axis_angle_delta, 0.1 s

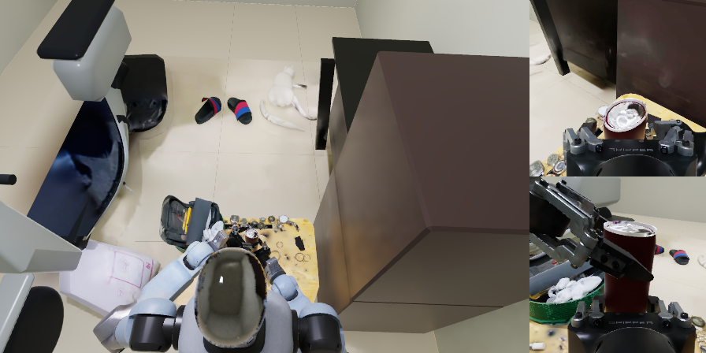R 433 -6 502, 79 49 -37, 53 -85 0, 53. L 429 -22 569, 53 -63 -56, -76 -64 0, 79. Camera -126 -49 1849, 56 -1 -83, 3 -100 3

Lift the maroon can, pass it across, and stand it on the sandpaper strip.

right position: 0.0 0.0 0.0; rotation: -0.19 0.78 0.59 0.1; gripper: 4.6
left rotation: 0.79 -0.19 0.58 0.1; gripper: 8.8
